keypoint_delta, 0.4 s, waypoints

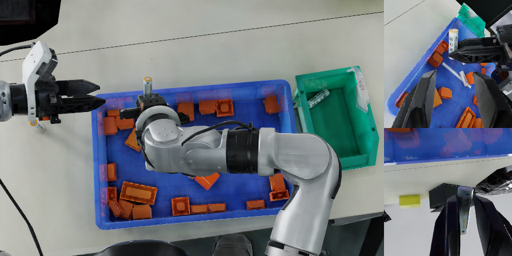R -74 797 266, -23 70 67, -97 -13 -20, 14. L -155 758 260, 91 37 19, 38 -54 -75, 35. Camera 932, 0 97 26, 100 0 0

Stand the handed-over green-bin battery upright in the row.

R493498487468487503496493503 L507494504501497491499502498
